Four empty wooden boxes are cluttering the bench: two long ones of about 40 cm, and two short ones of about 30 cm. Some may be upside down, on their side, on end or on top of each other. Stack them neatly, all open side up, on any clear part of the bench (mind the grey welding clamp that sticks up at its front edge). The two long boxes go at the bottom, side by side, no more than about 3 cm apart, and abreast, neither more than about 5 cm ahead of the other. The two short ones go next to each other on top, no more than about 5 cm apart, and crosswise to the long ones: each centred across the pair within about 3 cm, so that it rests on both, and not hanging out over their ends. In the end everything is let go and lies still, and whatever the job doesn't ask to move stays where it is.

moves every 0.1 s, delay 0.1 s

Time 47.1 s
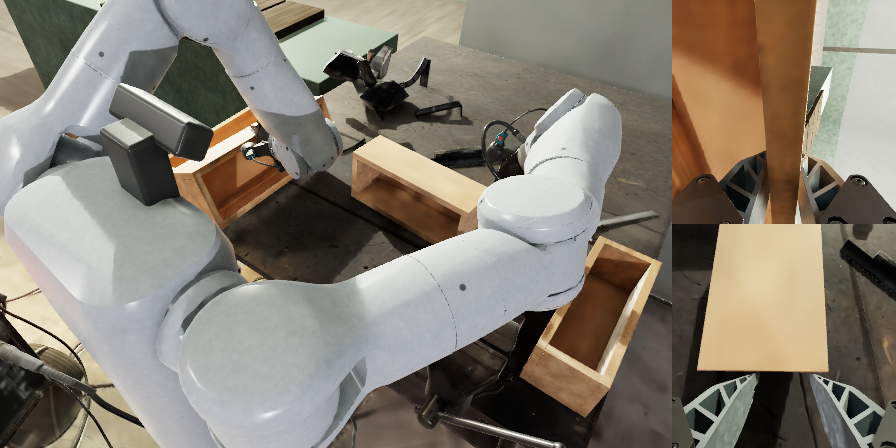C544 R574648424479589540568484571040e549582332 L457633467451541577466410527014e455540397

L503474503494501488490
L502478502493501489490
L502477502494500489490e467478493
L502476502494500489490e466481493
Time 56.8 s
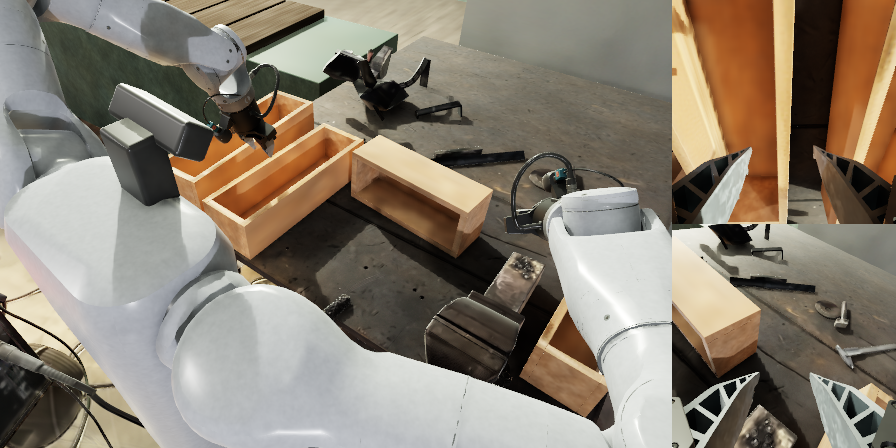C544 R586632397516561578598479497040e553579273 L461646466522594527422500563050e391541414

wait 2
R502500499500502501500e500500499
R507501496501507502500e499500497
R513502491501513505500e498500495
R517506484500517507500e497500492
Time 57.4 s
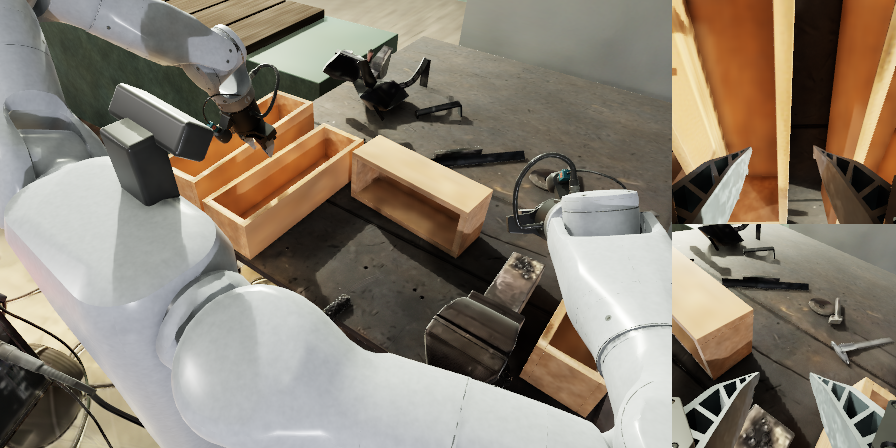C544 R588632396520560577598482489040e553579272 L461646466522594527422500563050e391541414

R520509478498521508500e497500491
R518514471496523510500e496501490
R514518467495522510500e496501490
R510521463493521510500e495501489
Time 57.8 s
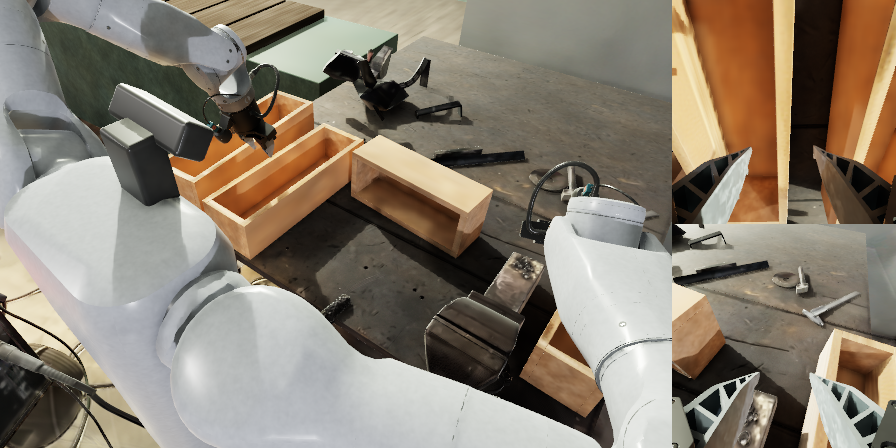C544 R596637386534567566591494460040e552579269 L461646466522594527422500563050e391541414

R504522463492518510500e496501490
R500519467493514509500e496501492
R498515473494511507500e497501493
R498509483496507504500e498501496
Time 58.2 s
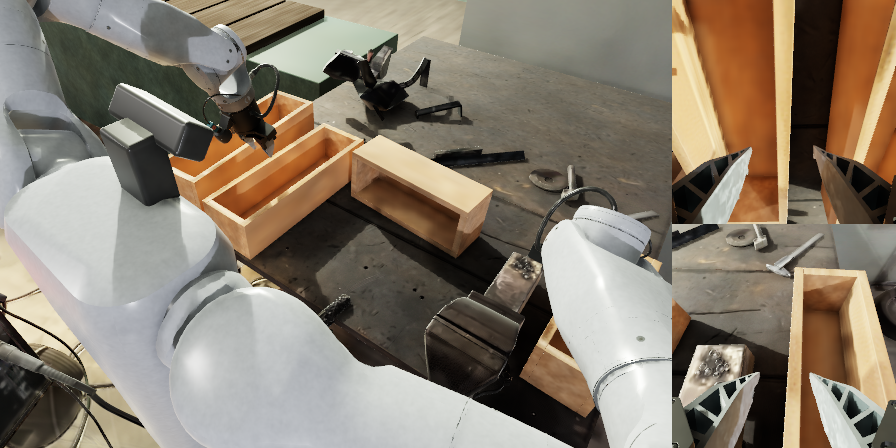C544 R597645372538578550579500439040e550579266 L461646466522594527422500563050e391541414

R498503494e499500499
hold
hold
hold
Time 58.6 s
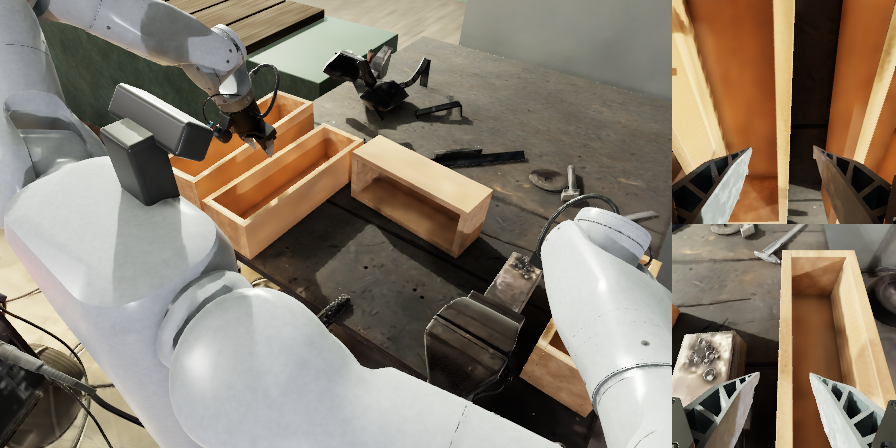C544 R597647369539580546576500436040e550579265 L461646466522594527422500563050e391542414

hold
L501499505e500502501
L502496519501502498500e496509505
L500492537502504496500e490518509
L490492552502503495500e484526511
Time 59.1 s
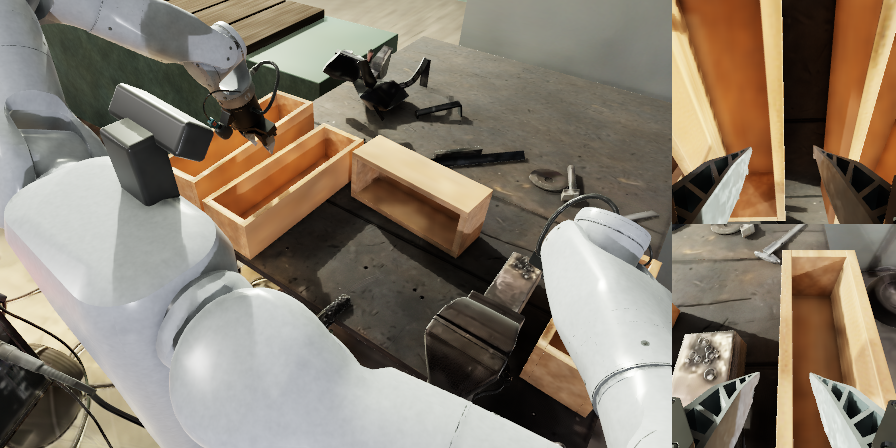C544 R597647369539580546576500436040e550579265 L461645471524593527424500565050e390544416

L474495560502500496500e481532512
L454501562501496499500e480535510
L439507556499492501500e480534507
L432511545497490502500e482531504
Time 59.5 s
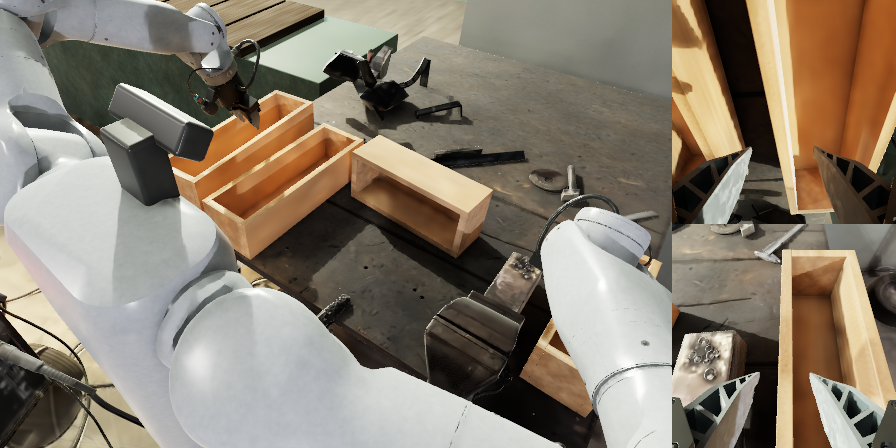C544 R597647369539580546576500436040e550579265 L448644493526592529424501565050e383556420

L438511531497490503500e485525501
L458508518498493502500e490515500
L483503507499497500500e496506500
L497499502
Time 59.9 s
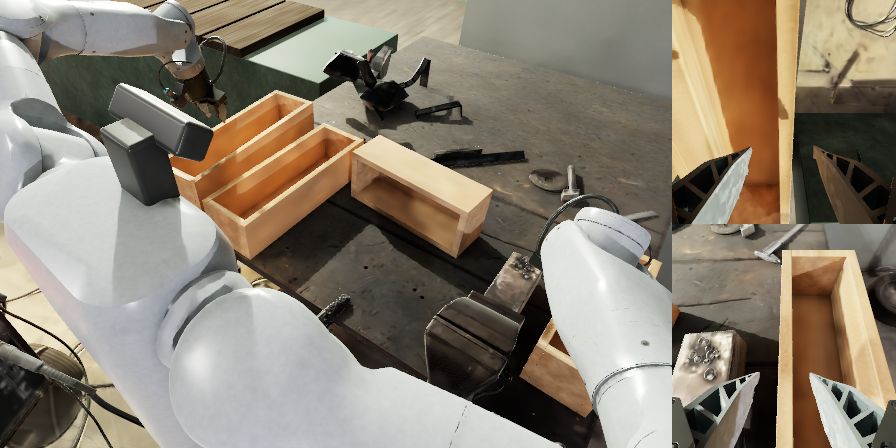C544 R597647369539580546576500436040e550579265 L427648505519594528417500556050e378564420

hold
hold
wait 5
L500505502e503501502
L502516507e511502507
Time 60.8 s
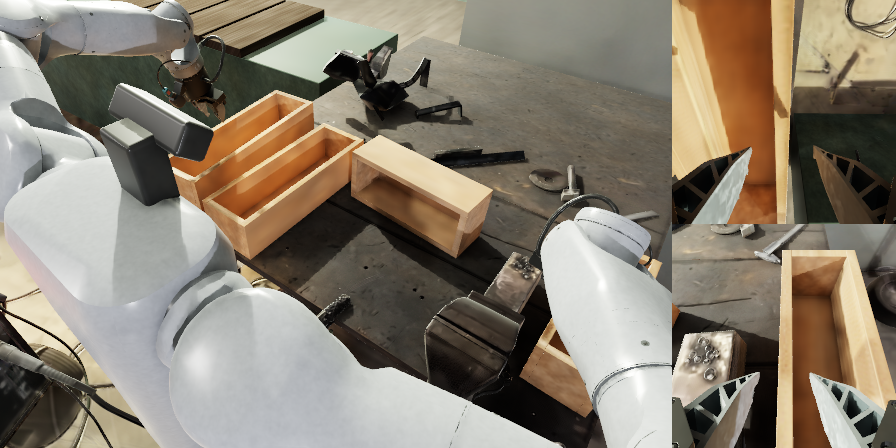C544 R597647369539580546576500436040e550579265 L428648505520594528417500556050e379565421

L504531511e521505513
L506541511e526509516
L505542508e526512515
L504531504e518510510
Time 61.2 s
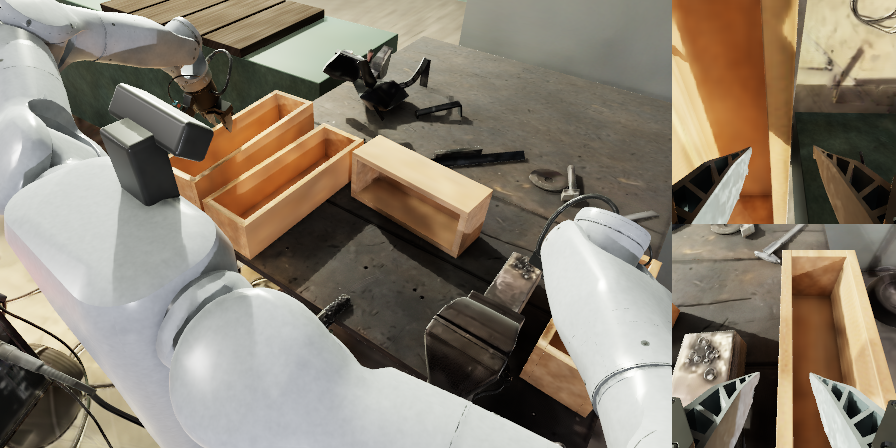C544 R597647369539580546576500436040e550579265 L430661510520594529417501556050e386567425

L501515501e508505504
L500504501
hold
hold
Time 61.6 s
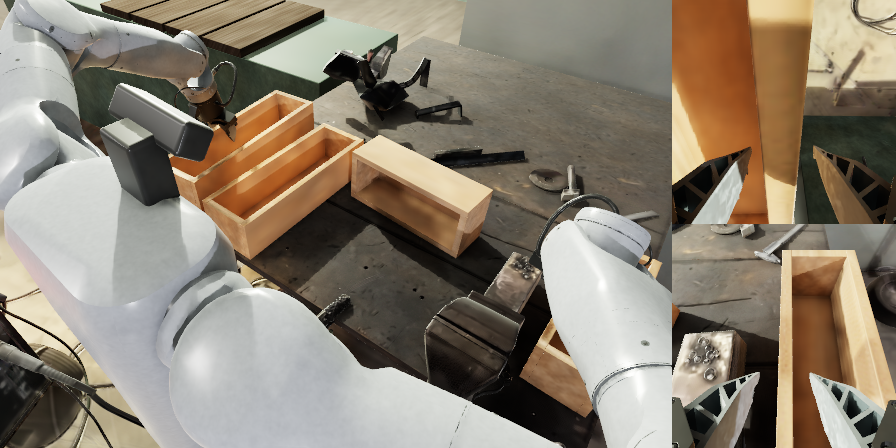C544 R597647369539580546576500436040e550579265 L431664510519594528417500556050e389569427

hold
hold
L500500500500500500460
L500500500500500500460
L500500500500500500464
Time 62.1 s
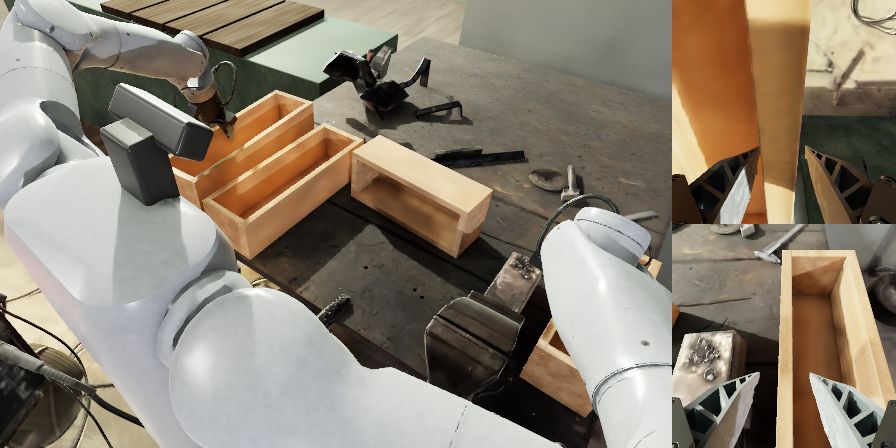C544 R597647369539580546576500436040e550579265 L431664510519594528417500556026e389569427

L500500500500500500484
L499500500500500500486
L499500500500500500486
L499500500500500500487
L500497500
L500494500
L500482500
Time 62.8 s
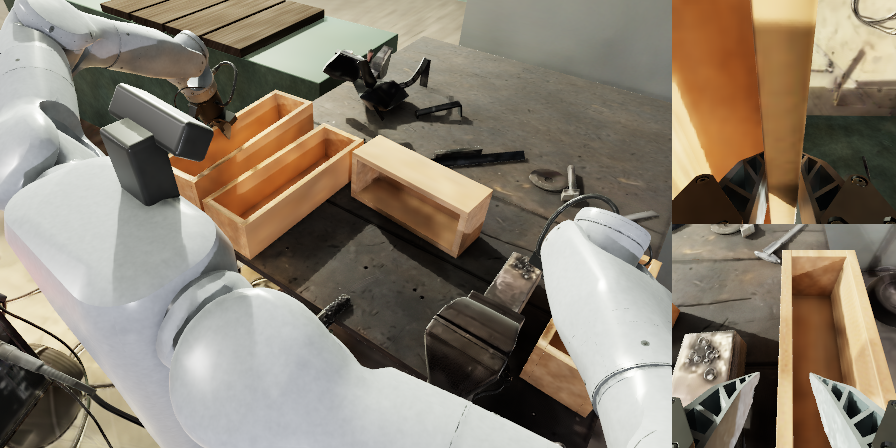C544 R597647369539580546576500436040e550579265 L431664510519594528418500557014e389568427

L501472501
L504477503
L504489503e501493498
L502497501e502495499
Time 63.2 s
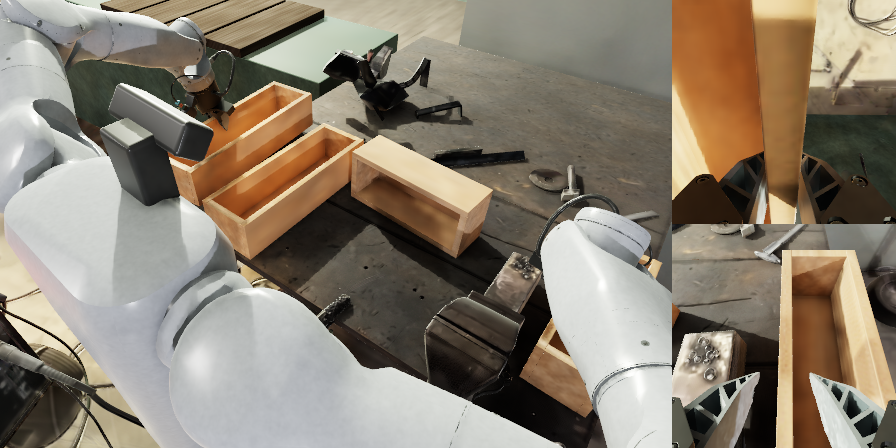C544 R597647369539580546576500436040e550579265 L430658510519594528417500556014e387566426

L503496502
L504495502
L504495502
L503496501
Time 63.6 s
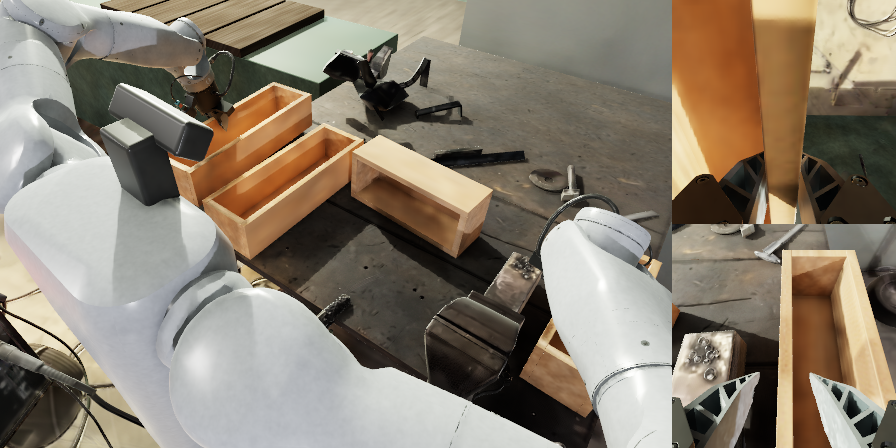C544 R597647369539580546576500436040e550579265 L430658510519594528417500556014e388566426

L502498501
hold
hold
hold
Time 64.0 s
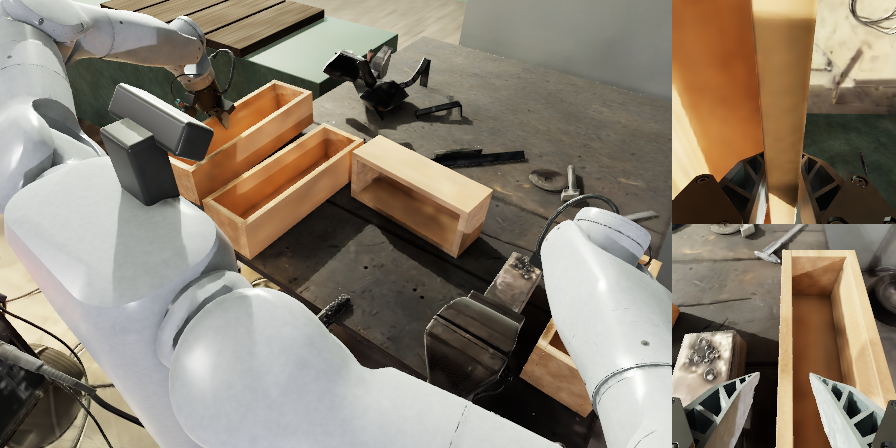C544 R597647369539580546576500436040e550579265 L431657510519594528417500556014e387565425

hold
L504503493501502500490e496498498
L512508475501505500490e490494494
L519513458499506500490e486492491
L517511461498505500490e488494492
L508504481499503500490e494497496
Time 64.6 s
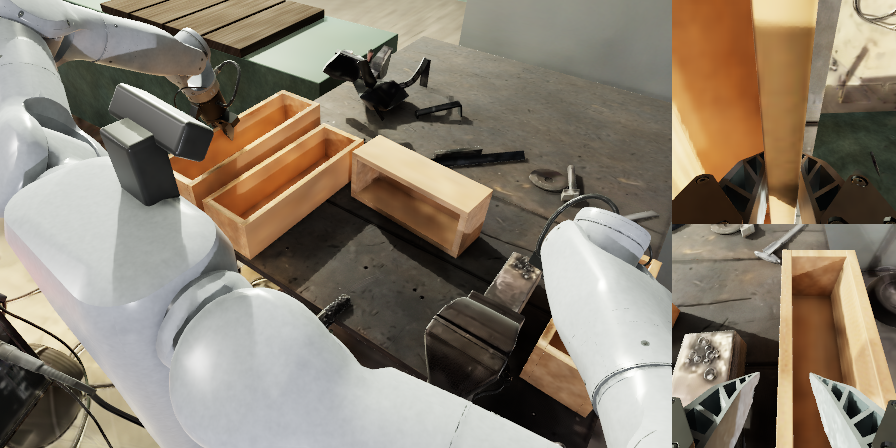C544 R597647369539580546576500436040e550579265 L436660500521594527421500561014e384563424

L501500496
hold
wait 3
L500502499
L501503498
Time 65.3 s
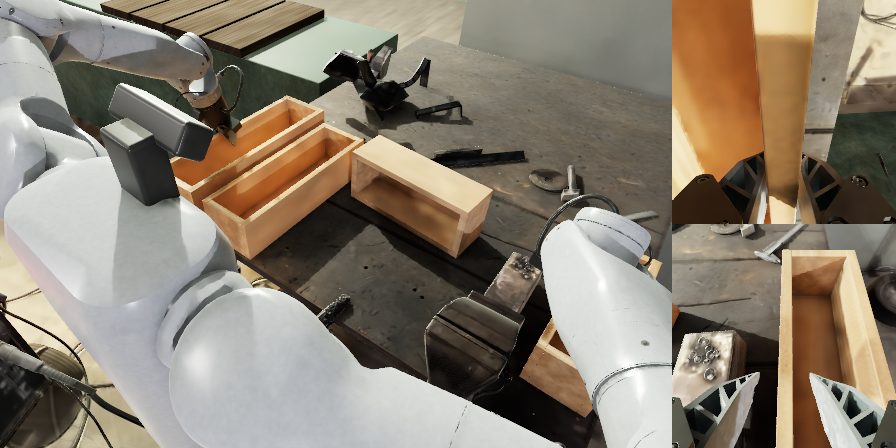C544 R597647369539580546576500436040e550579265 L437661497521594527422500563014e383563423

L501503498
L501504497
L502504497
L503504497
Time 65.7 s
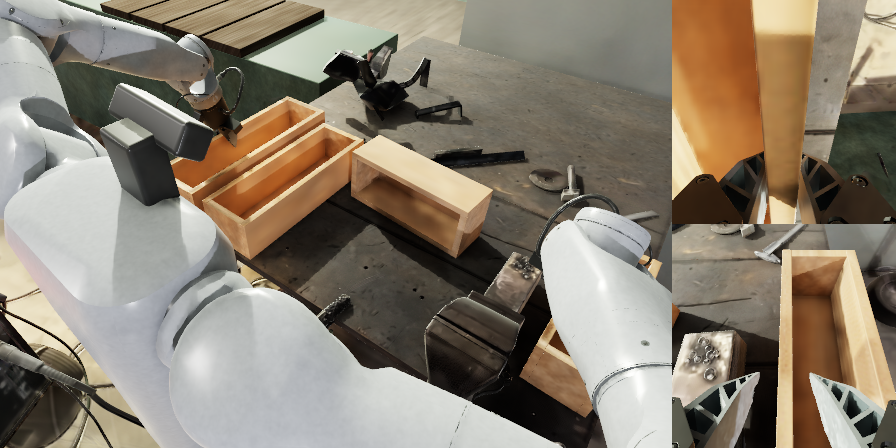C544 R597647369539580546576500436040e550579265 L438662496521594527422500562014e383563423

L503503497
L503503497
L502503498e505496501
L501504499e505496501
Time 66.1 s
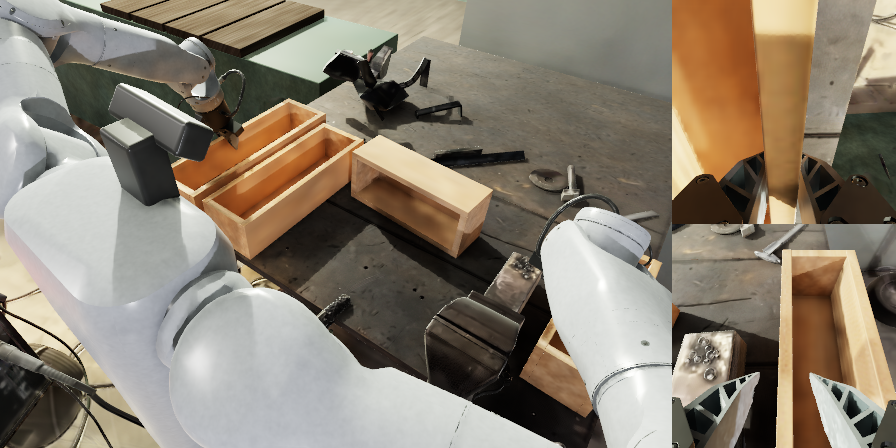C544 R597647369539580546576500436040e550579265 L438663496521594527422500562014e384563423

L500504499
L500504499
L499505499
L499505500
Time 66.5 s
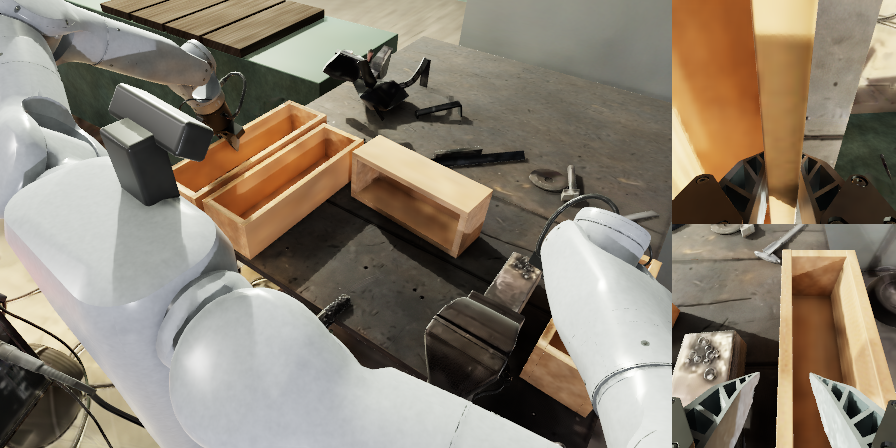C544 R597647369539580546576500436040e550579265 L439664495521594527422500562014e385562423

L500505500
L500506500
L500500500
L500500500500500500490
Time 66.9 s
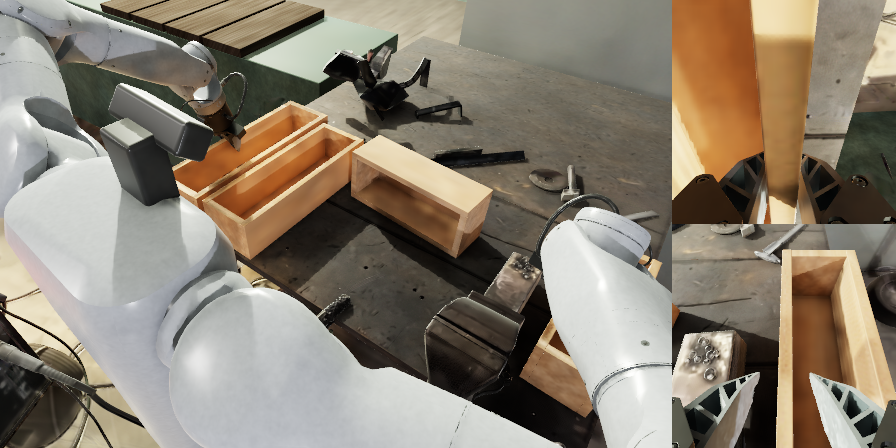C544 R597647369539580546576500436040e550579265 L439664496522594527422500562014e385562424

hold
hold
hold
hold
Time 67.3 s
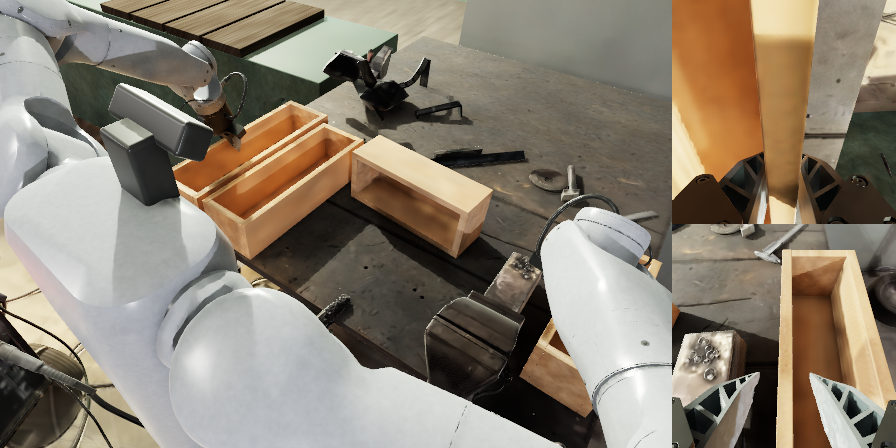C544 R597647369539580546576500436040e550579265 L439664496522594527422500562014e385562424

L500500500500500500540
L500500500500500500540
L495482495500500501540
L491464490499500501540
L492453489500500500526
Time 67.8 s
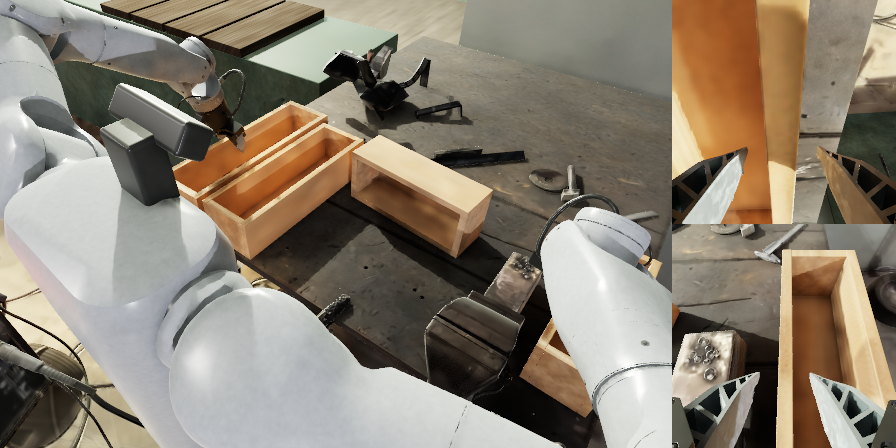C544 R597647369539580546576500436040e550579265 L438660494521594527422500563063e383561422

L492453489500500500512
L502465490499499497500e495478486
L511478493498498494500e505478492
L515484490496497493500
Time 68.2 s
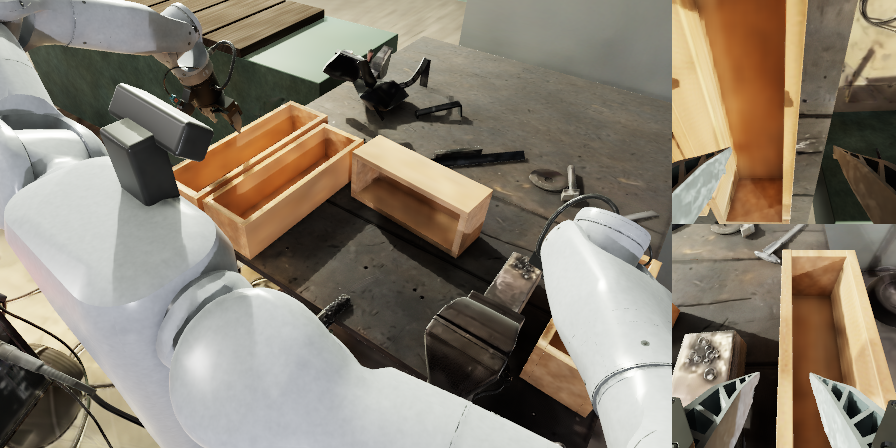C544 R597647369539580546576500436040e550579265 L438644490524594526421504562082e377555416

L520484487494496491500
L523484486494496490500e504488495
L524483487495496490500e506486495
L511491492497498495500
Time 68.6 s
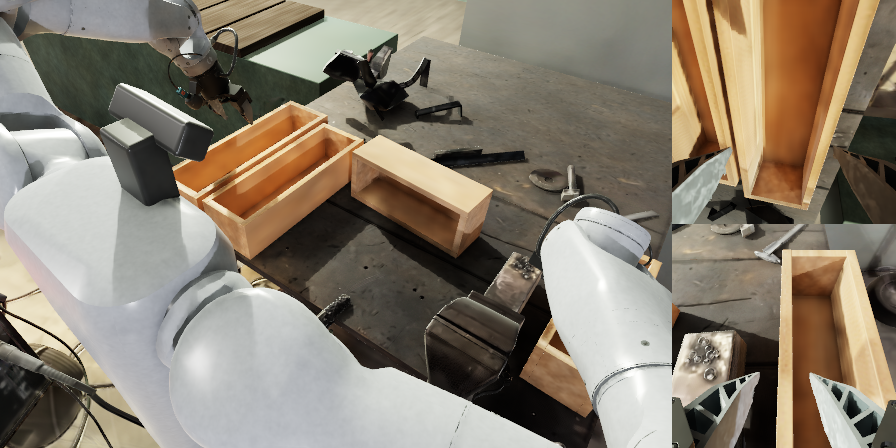C544 R597647369539580546576500436040e550579265 L448636485538591519419522555082e378551414

L502498498
L498502499
L498502499
L499502499
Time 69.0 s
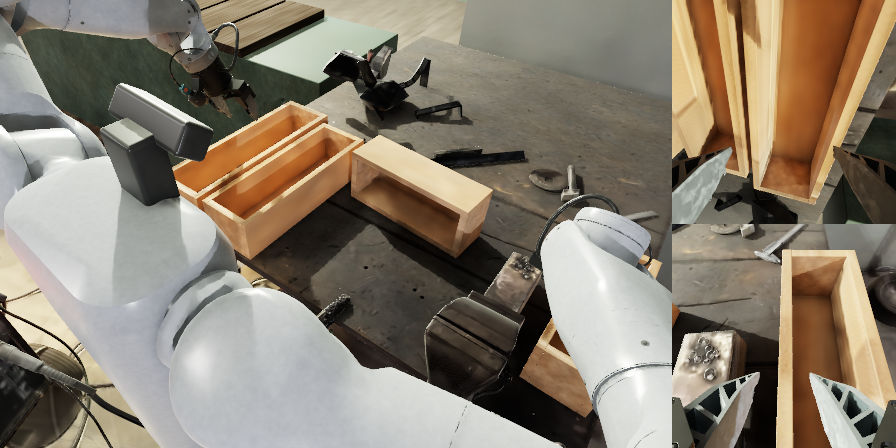C544 R597647369539580546576500436040e550579265 L449635484539590519420523555082e379549413

L499502499
L499502499
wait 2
L501500500501501502500e503497500
L504496503504501506500e511491500
L510490506509503511500e521483500
L519486506512505515500e532476500
L528486502515507519500e544473499
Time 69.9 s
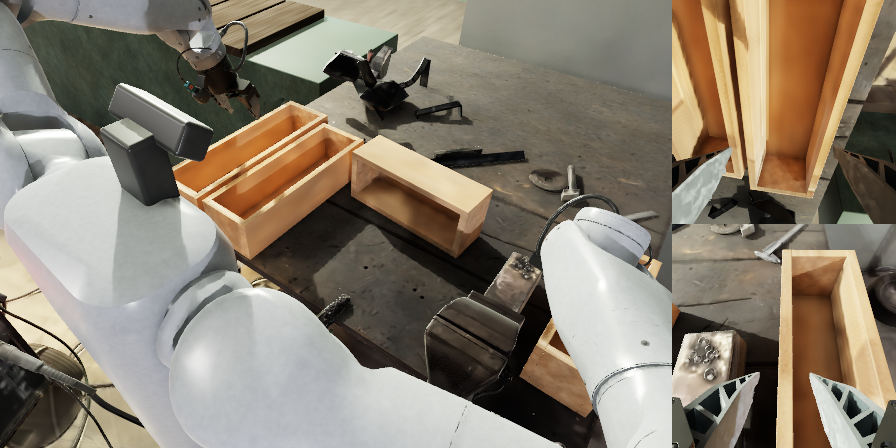C544 R597647369539580546576500436040e550579265 L452633486526593527419505558082e388543413

L536488497517509521500e554473498
L544492489517511522500e562476496
L550498481517512523500e568482494
L553505471517514523500e571489491
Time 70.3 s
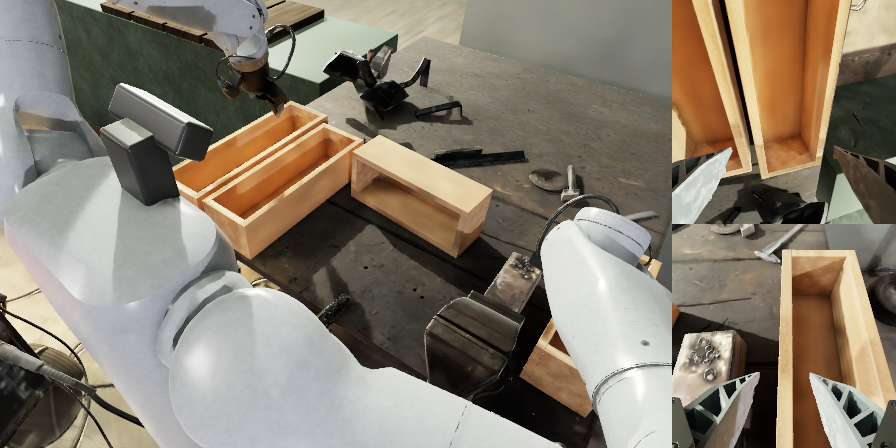C544 R597647369539580546576500436040e550579265 L464629485505589546429471564082e406535412

L552512462515515521500e569496488
L548517457513515519500e565502485
L541519456512514517500e558506485
L532519458509512514500e548509485
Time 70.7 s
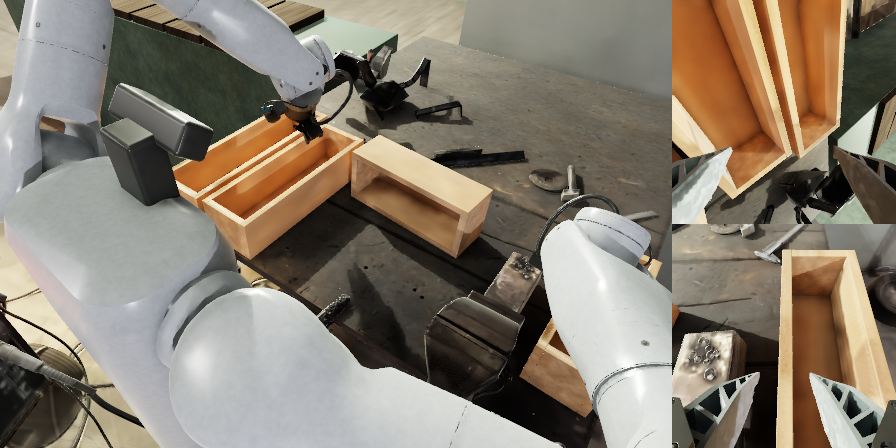C544 R597647369539580546576500436040e550579265 L483632471492576565453440565082e431533407

L523517465506509510500e535508487
L514510478504506505500e521505492
L506505490502503502500e508502496
L502501497
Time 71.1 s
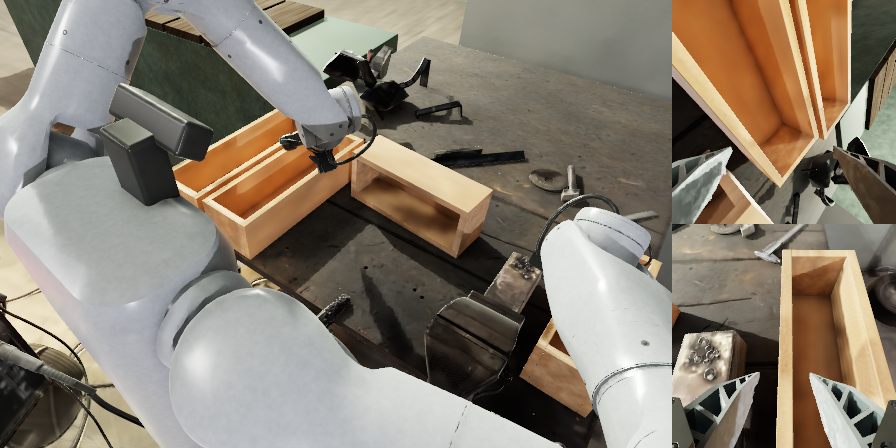C544 R597647369539580546576500436040e550579265 L491637460491569572468430564082e444536403

hold
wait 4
L504500500501502501500e502502500
L514501499505509505500e509507500
L529502496511518510500e518514500
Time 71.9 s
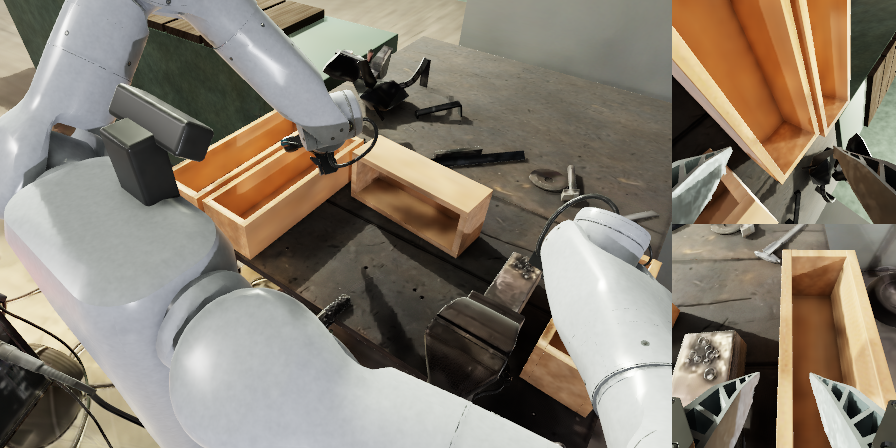C544 R597647369539580546576500436040e550579265 L493637460492567574472427563082e446537403

L544505488515525512500e526521500
L557508478516530512500e530526498
L565509466516532510500e530529497
L567509455516531506500e529530495
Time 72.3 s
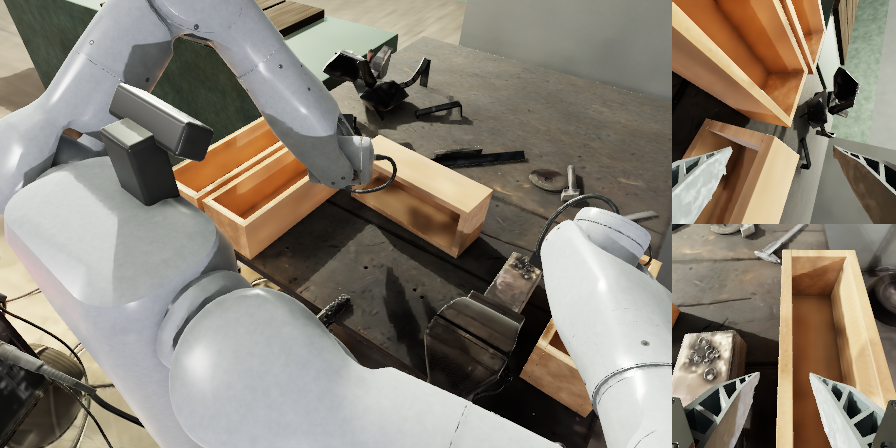C544 R597647369539580546576500436040e550579265 L512638455514548586506412548082e456545402

L562509449513528503500e525528494
L549508452509523502500e519523495
L529505468505514501500e511514497
L511503486502505500500e505506498
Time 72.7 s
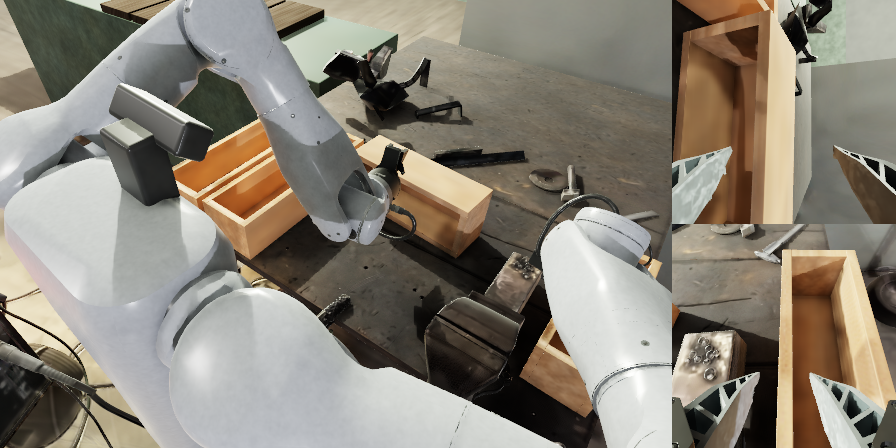C544 R597647369539580546576500436040e550579265 L535640437543534583523406527082e464554401

L502500497
hold
hold
hold
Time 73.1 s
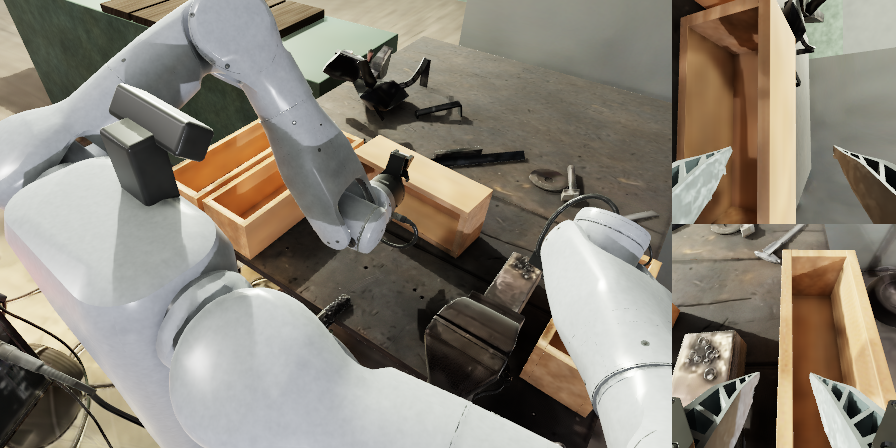C544 R597647369539580546576500436040e550579265 L536640434545533583524406525082e466557401

L506504509e500504503
L518512529e502515507
L523518546e503524510
L516515543e502521509
L505508523e501510505
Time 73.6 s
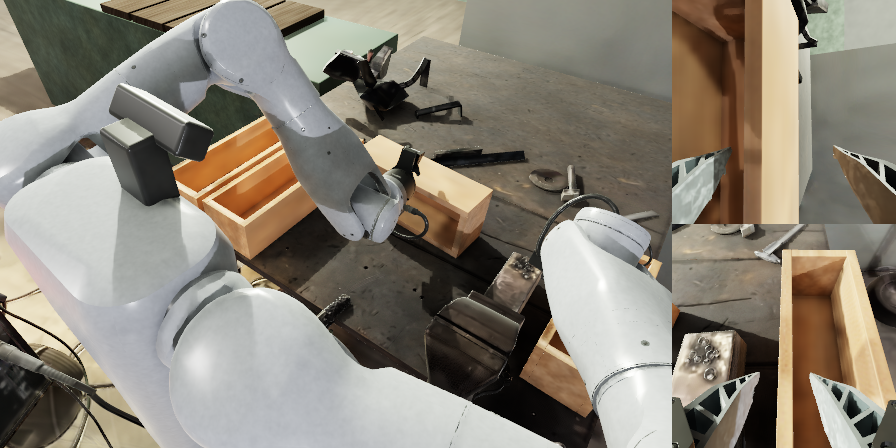C544 R597647369539580546576500436040e550579265 L544645445546533582524406525082e467561402

L500502507
hold
hold
hold
L501499504500501500460
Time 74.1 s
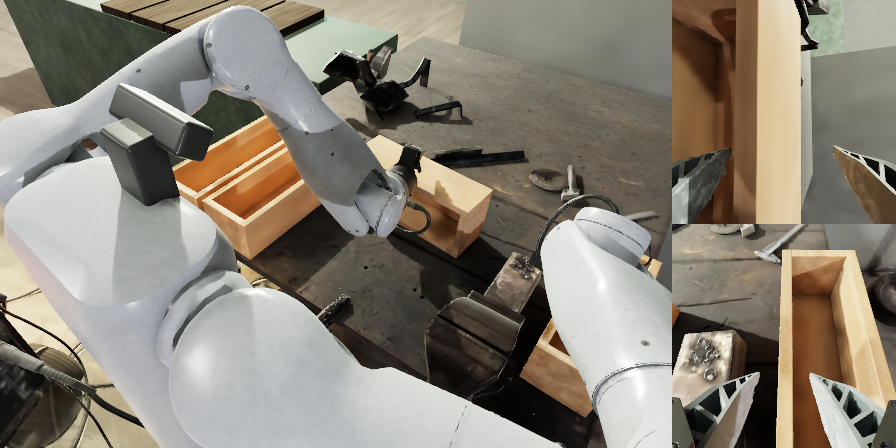C544 R597647369539580546576500436040e550579265 L545646449545533583523406525082e467563403

L503497507500501500460
L504494509501500500460
L506491508501500500460
L507491508501500500463
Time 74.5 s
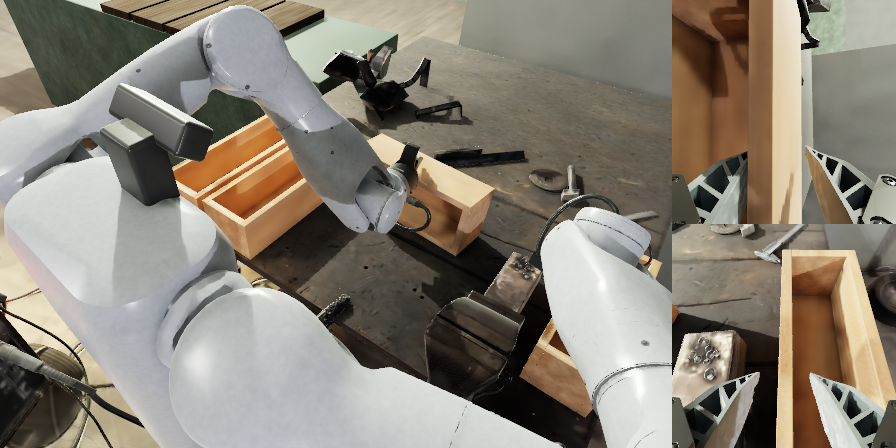C544 R597647369539580546576500436040e550579265 L546646451546534582524406525029e467563404

L507491508501500500479
L505494506500500500487
L506492507501500500487
L507490508501500499487
